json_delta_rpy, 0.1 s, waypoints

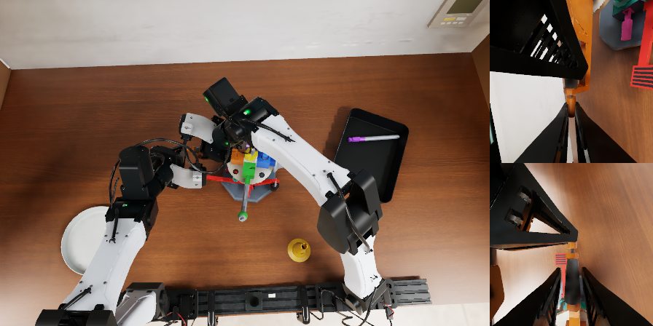R 357 118 169, 4 57 -82, 98 -19 -8, 30. L 362 173 167, 78 -37 -51, -51 11 -85, 10. Camera 30 31 903, 37 -2 -93, -5 -100 0

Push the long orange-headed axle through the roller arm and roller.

{"right": {"position": {"x": 4.4, "y": -2.8, "z": -2.2}, "rotation": {"roll": -0.9, "pitch": -0.9, "yaw": 0.7}}, "left": {"rotation": {"roll": -0.7, "pitch": 0.5, "yaw": -1.1}, "grip": 0.00}}
